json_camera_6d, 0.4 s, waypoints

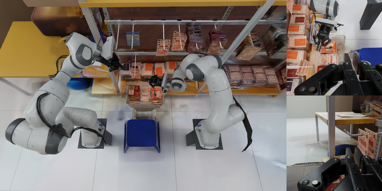R 33 -146 1416, -96 -23 14, 27 -89 38, 12. L -138 -180 1001, 66 30 69, -2 92 -39, 11. Camera 1705, -2 -39 -92
{"right": {"position": [0.033, -0.146, 1.416], "rotation": [-0.033, -0.398, -0.917, 0.269, -0.887, 0.375], "gripper": 0.012}, "left": {"position": [-0.138, -0.180, 1.001], "rotation": [0.754, -0.243, -0.610, -0.016, 0.922, -0.387], "gripper": 0.011}}

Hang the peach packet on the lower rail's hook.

{"right": {"position": [0.032, -0.144, 1.418], "rotation": [-0.034, -0.394, -0.919, 0.266, -0.889, 0.371], "gripper": 0.012}, "left": {"position": [-0.138, -0.180, 1.001], "rotation": [0.749, -0.250, -0.614, -0.015, 0.920, -0.393], "gripper": 0.012}}
